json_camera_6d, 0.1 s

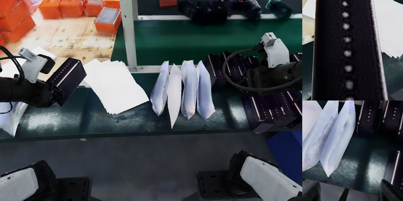R 276 -49 480, -20 2 98, 96 -19 20, 65. L -295 -27 522, 25 -2 97, 93 29 -24, 47. Camera 571, 1 -57 -82
{"right": {"position": [0.276, -0.049, 0.480], "rotation": [-0.188, -0.982, -0.017, 0.962, -0.187, 0.198], "gripper": 0.065}, "left": {"position": [-0.295, -0.027, 0.522], "rotation": [0.275, -0.957, -0.089, 0.927, 0.289, -0.239], "gripper": 0.047}}

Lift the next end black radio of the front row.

{"right": {"position": [0.346, -0.030, 0.491], "rotation": [0.042, -0.999, 0.028, 0.999, 0.042, -0.010], "gripper": 0.066}, "left": {"position": [-0.370, -0.019, 0.535], "rotation": [0.035, -0.997, -0.064, 0.999, 0.037, -0.020], "gripper": 0.003}}
